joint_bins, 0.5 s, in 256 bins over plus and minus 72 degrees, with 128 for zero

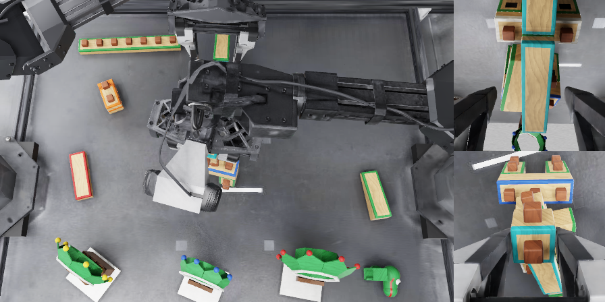R joints -3 27 -31 -1 94 -79, 26 26 208, 0 -1 -100, 24 97 -1, 31. L joints 32 40 -43 -22 108 -61, 191 17 176, -45 5 -89, -3 -100 -4, 56. Camera -156 -1 806, 29 0 -96, 0 -100 0

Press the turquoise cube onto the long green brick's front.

128 128 128 128 128 128 0 128 128 128 128 128 128 255
